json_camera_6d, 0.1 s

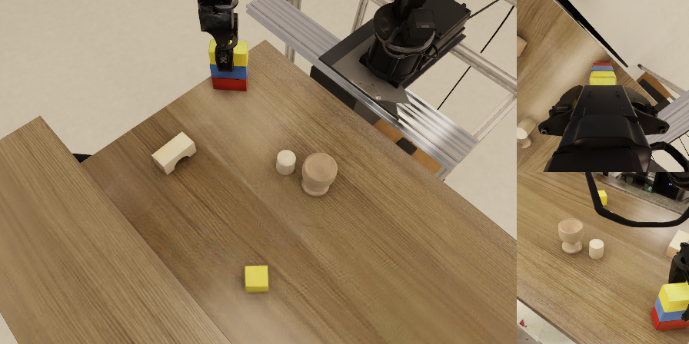R -48 -195 625, -1 46 89, 7 -89 46, 49. Camera 546, 0 -46 -89
{"arm": {"position": [-0.048, -0.195, 0.625], "rotation": [-0.997, -0.069, 0.026, 0.073, -0.887, 0.455], "gripper": 0.049}}

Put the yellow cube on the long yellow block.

{"arm": {"position": [-0.050, -0.203, 0.606], "rotation": [-0.997, -0.075, 0.014, 0.073, -0.886, 0.458], "gripper": 0.050}}
